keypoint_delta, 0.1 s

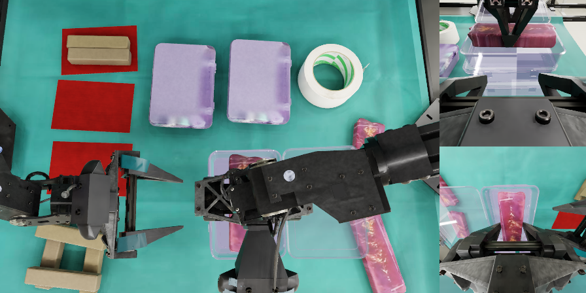R 55 560 34, -1 100 0, -100 -1 -1, 54. L -53 568 30, 94 34 1, 2 0 -100, 64. Camera 680, 3 98 21, 100 -3 0

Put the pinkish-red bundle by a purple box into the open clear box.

R500516497491499501519502502 L500500500500500495500500504
